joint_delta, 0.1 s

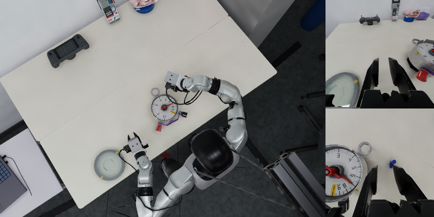R joints -80 -47 46 11 84 71 -17, 378 -82 118, 52 28 -81, 58 -81 9, 31. L joints 22 74 16 -45 -79 20 27, 272 209 136, 90 -14 -42, -15 -99 0, 20. Camera 76 163 1440, 17 -10 -98, -56 -83 -1

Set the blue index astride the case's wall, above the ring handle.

R566494486496536393408501 L500500500500500500500499
